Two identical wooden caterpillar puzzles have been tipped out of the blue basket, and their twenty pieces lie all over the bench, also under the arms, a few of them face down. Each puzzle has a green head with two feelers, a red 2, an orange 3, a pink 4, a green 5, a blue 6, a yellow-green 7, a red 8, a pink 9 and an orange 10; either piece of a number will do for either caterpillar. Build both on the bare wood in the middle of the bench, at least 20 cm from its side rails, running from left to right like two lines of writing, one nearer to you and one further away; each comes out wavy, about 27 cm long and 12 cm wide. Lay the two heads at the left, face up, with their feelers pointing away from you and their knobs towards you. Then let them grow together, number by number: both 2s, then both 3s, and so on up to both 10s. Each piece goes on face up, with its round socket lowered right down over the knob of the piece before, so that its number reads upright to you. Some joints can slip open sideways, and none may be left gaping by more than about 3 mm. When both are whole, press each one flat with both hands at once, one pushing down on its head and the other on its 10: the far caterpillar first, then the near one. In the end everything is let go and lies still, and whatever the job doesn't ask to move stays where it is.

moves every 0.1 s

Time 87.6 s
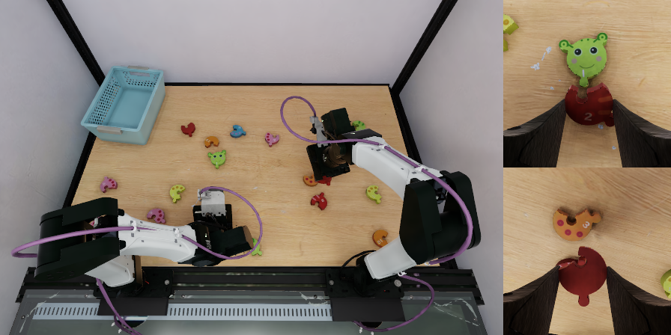C559 R553695358490593535596500528049 L472704330494551586600502506049

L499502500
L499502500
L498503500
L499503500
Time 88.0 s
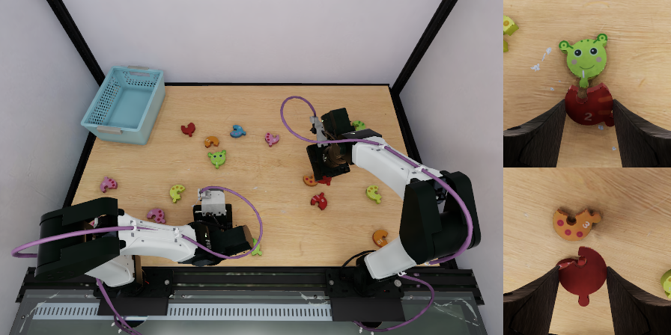C559 R553695358490593535596500528049 L472704330494551586600502506049

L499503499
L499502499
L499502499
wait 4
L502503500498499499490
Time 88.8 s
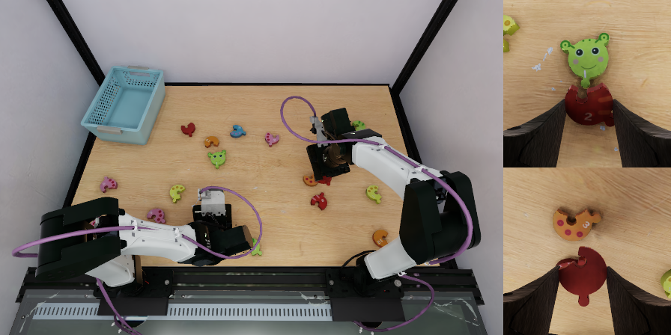C559 R553695358490593535596500528049 L471704330494551586600503506049

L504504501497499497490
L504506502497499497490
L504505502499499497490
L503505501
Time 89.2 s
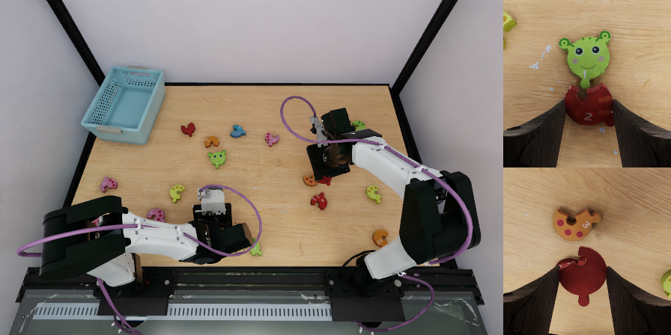C559 R553695358490593535596500528049 L471706330493553584600502507049

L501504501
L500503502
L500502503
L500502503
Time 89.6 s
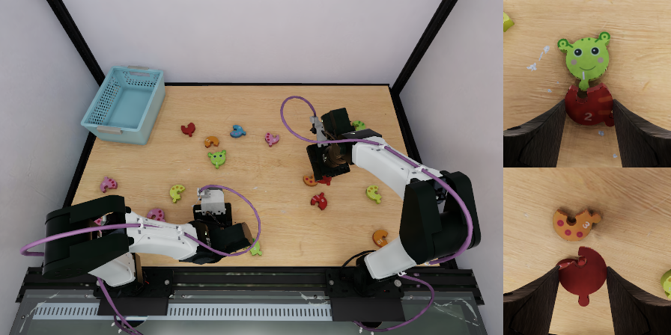C559 R553695358490593536596500528049 L471707331494553585600501507049

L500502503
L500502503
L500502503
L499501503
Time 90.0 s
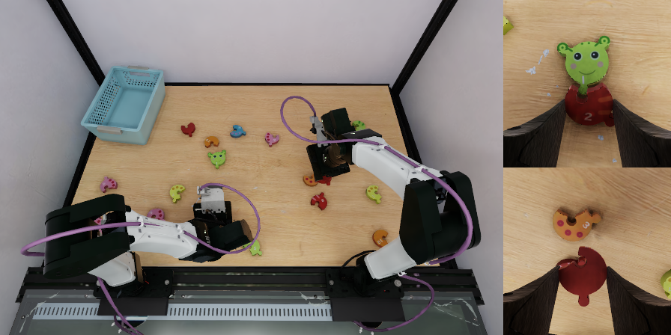C559 R553695358490593536596500528049 L471707332494553585600500507049

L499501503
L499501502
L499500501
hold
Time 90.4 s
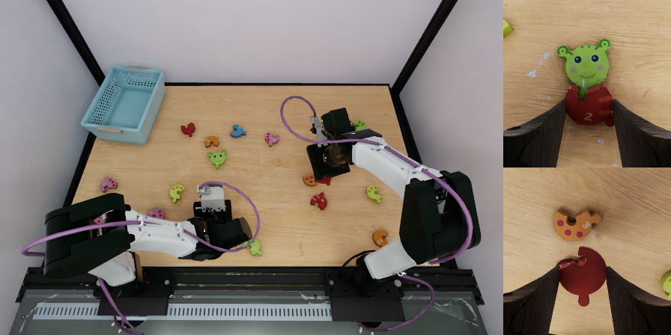C559 R553695358490593536596500528049 L471707333493553585600501507049

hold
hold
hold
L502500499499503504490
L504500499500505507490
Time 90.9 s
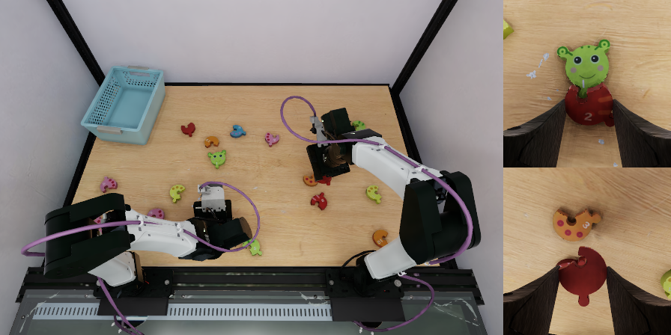C559 R553695358490593536596500528049 L471707333494553585600502506049

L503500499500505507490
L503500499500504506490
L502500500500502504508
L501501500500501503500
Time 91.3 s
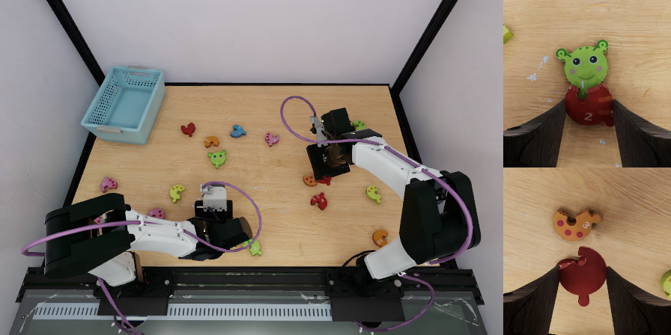C559 R553695358490593536596500528049 L471706333494552585600505504049

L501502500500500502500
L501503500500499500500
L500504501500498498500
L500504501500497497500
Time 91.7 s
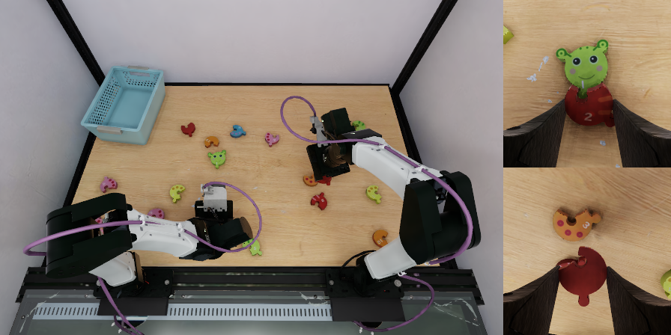C559 R553695358490593536596500528049 L471707334494552585600505504050

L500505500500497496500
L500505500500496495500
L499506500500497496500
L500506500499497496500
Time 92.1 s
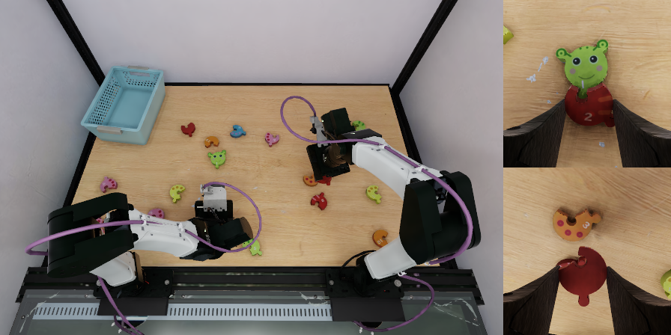C559 R553695358490593536596500528049 L472707334494551586600504505050

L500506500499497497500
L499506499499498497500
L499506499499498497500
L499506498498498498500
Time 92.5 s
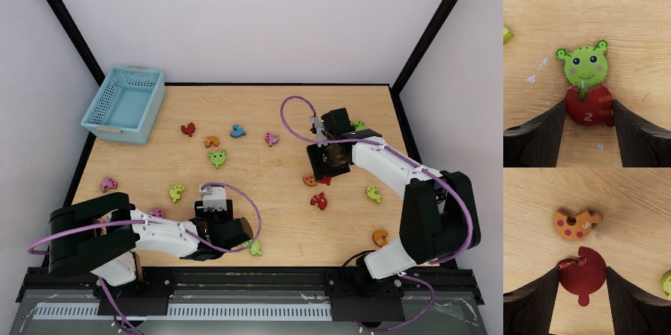C559 R553695358490593536596500528049 L472707334493550586600503506050

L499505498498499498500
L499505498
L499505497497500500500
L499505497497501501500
